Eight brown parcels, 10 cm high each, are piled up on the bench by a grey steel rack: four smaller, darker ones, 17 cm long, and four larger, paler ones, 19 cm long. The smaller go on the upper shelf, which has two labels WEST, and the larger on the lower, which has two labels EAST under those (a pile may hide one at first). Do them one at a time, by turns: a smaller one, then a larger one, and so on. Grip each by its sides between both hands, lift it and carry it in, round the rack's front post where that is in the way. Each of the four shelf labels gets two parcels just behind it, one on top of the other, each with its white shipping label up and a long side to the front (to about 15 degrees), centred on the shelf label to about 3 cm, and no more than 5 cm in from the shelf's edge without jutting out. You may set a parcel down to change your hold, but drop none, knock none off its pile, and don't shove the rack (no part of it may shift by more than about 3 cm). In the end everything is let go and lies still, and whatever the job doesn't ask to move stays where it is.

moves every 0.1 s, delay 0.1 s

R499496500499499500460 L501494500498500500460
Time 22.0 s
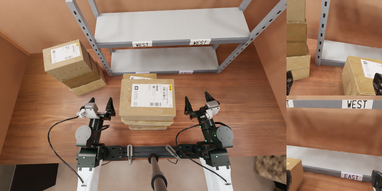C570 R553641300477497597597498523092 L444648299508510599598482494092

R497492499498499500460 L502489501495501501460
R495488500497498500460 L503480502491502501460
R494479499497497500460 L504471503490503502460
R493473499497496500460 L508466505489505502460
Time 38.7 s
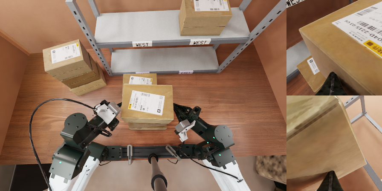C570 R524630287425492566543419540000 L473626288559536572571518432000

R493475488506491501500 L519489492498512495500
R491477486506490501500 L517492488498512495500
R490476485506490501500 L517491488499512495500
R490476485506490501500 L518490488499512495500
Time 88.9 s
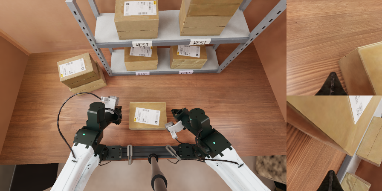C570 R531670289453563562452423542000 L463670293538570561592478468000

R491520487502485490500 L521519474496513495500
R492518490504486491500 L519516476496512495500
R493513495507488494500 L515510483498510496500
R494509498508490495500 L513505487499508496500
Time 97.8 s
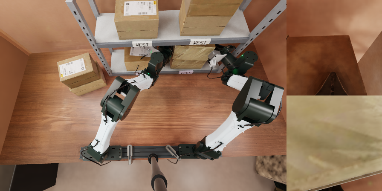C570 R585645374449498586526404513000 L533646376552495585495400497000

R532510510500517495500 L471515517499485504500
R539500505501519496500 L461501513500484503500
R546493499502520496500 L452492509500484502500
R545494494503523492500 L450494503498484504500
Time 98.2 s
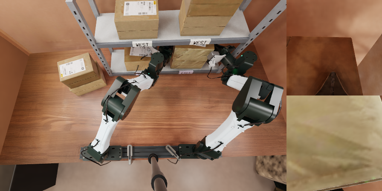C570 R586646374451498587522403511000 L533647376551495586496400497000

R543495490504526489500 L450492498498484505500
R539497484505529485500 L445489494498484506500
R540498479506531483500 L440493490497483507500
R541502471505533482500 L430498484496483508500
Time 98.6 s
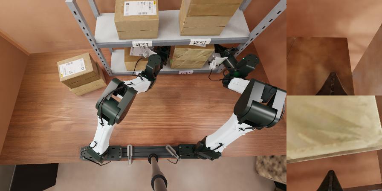C570 R590645371460499592514401505000 L528645372549498587499400499000

R542503465503535482500 L423501479496482509500
R536505459501534486500 L412504474496482511500
R529504456500532490500 L405504470497482512500
R515506458498527498500 L398504469498483514500
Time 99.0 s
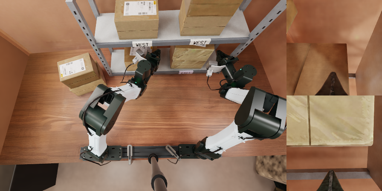C570 R591646360477499597501400499000 L512645362544506590506400504000

R505508462497522504500 L397505468499485516500
R486508469496515509500 L398504469500487520500
R475510474495510514500 L400503469501489522500
R464509480494506518500 L404501470502490525500
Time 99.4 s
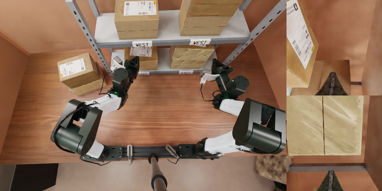C570 R582647349483501599503400502000 L484643352534511593518402504000

R460509485493503520500 L407502470502491526500
R463508489493503519500 L419503473503492525500
R468509492492503517500 L429504475503493524500
R481509497493505514500 L452504483502496520500
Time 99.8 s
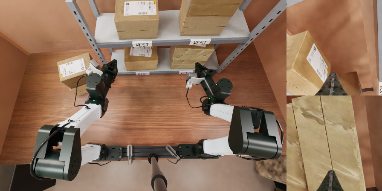C570 R560648345469503595520402509000 L458638344526511596538407500000

R490508501494506511500 L469503489502498516500
R506508502495510507500 L481506493500498511500
R516508503496512504500 L482509494499495507500
R523508504497514502500 L480509495498493505500
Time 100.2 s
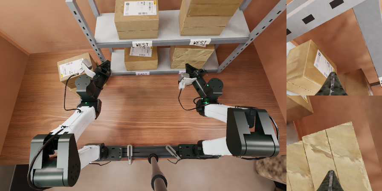C570 R549648344461503592528405515000 L453637342530510595549413494000

R523508504497514501500 L478508496498491504500
R523508503497513500500 L477508496498491503500
R523508503497513500500 L477508496498490503500
R521508503498512500500 L481508496498491502500
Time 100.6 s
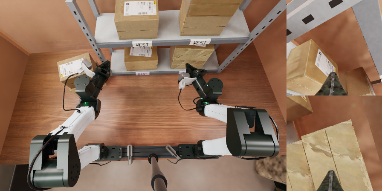C570 R550648345463503593530406515000 L452637342530510595551414493000

R518508502498511500500 L487510497498493502500
R515508501498509500500 L490508499498495501500
R511506501498506499500 L494505500499497500500
R507503501499504499500 L497502500
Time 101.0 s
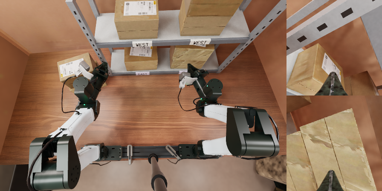C570 R553650345470504595531406514000 L448638341525512596552415497000

R503502500 L499502500
hold
hold
hold
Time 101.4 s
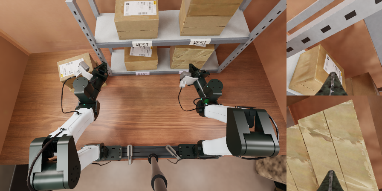C570 R555650345473505596531406514000 L448639341523512596553415498000

hold
R487501500499496502500 L495499499500500503500
R476502501497494505500 L489498498501501506500
R462505502495492509500 L481493496502502511500
R453505503493491512500 L477488494504503515500
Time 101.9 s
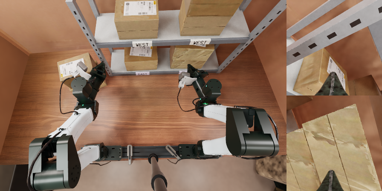C570 R551652345470507595532407517000 L444639341520514597555416500000

R444501505492491516500 L472479493507505520500
R439494507493491518500 L468474493508507524500
R427489508492490521500 L461473491508507527500
R420490507490489522500 L458470490509507530500
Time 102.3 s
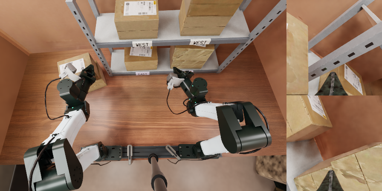C570 R532656344457512590540414531000 L429638338515516598568427502000

R414490505489489523500 L456475489508507530500
R412490504488489522500 L455480489506507529500
R412491502487489522500 L456484491505508528500
R412489501488490521500 L456488492504508527500
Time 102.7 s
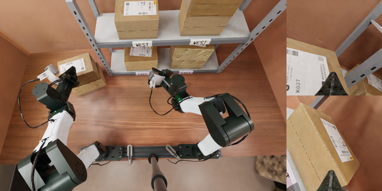C570 R503657344442515580549428549000 L409634333509516598585447501000

R411489499487491521500 L458494494503508526500
R410489498487491520500 L458497495503509526500
R411489498486492521500 L462504499503511525500
R412489499485493521500 L465509501503512525500
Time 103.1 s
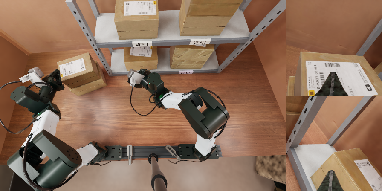C570 R474657343430514570553444564000 L391635329505518598595467501000

R422489500486495520500 L475514504503514523500
R431488501487496519500 L483515506503515522500
R452483506490499516500 L494512506504514518500
R468479510492500515500 L501507504504513515500
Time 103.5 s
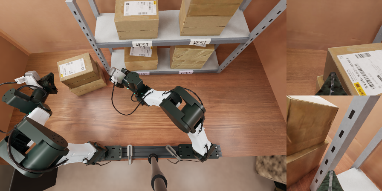C570 R449657342423512563555462574000 L381642330510520598599486493000

R483480508496501511500 L504500503504510510500
R489484505498501508500 L503495503503507507500
R492490502499500505500 L501493504503505504500
R492491501499500504500 L501493504502504503500
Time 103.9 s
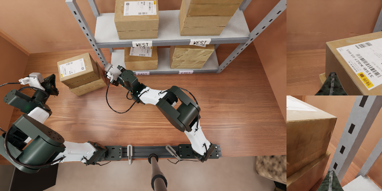C570 R445655345423509564559471575000 L381645329514520597599495487000

R492491500500499504500 L500493504502504502500
R492490500500499503500 L500493504502504502500
R493492499 L501496503502503500500
R495495499
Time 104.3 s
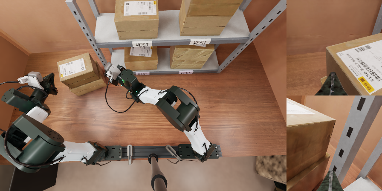C570 R444653345423507564560472575000 L381643330516518597599498485000

R497498499
hold
hold
hold
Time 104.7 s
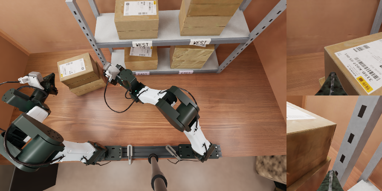C570 R443652345423507563560473575000 L381643330517518597599498483000

hold
hold
hold
R493500502498500503500 L499505502500502503500
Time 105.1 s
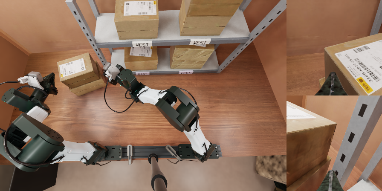C570 R443652345423507563560473575000 L381643330517517597599497483000

R485499504496500505500 L498510503500504506500
R475501506493500508500 L498517506501506509500
R470501506491500510500 L499522507501508511500
R474501508491500510500 L502521507502509511500
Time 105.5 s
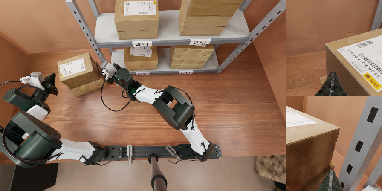C570 R437652347422505562560479577000 L380647332520519596598500480000

R480500510492500509500 L505517508503510512500
R487499510495500506500 L511511507503509511500
R489498509498500504500 L515508506504509510500
R489499503 L520503505503507508500
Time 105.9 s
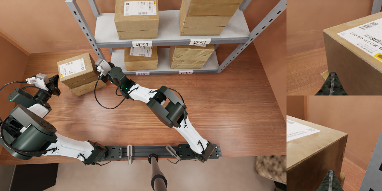C570 R430652349421503562561489578000 L380653333525519595596508473000

R487500499 L524501505502505505500
R478500479499493500500 L533501503501509501500
R469499462500487500500 L541502500500513497500
R475474464502487503500 L535490500501512497500
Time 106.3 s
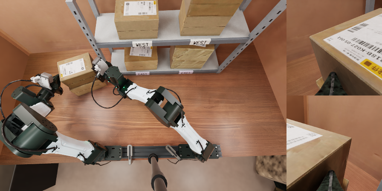C570 R427652350422502562561490578000 L383653335528518594594514469000

R479449464504487505500 L533479499502511498500
R481447464504488505500 L532472498502511498500
R482445463504488504500 L530465498503510499500
R483460470503489504500 L521472500504508500500
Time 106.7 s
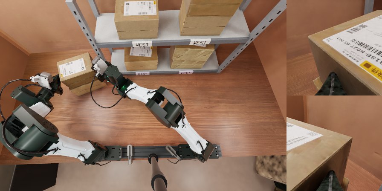C570 R427652350422505562562490578000 L384652335528520594595511470000

R484475476502491503500 L512482501503506500500
R483476476503491503500 L513488502503506499500
R483474476503491504500 L514488501503506500500
R483473476503491504500 L514490501502506500500
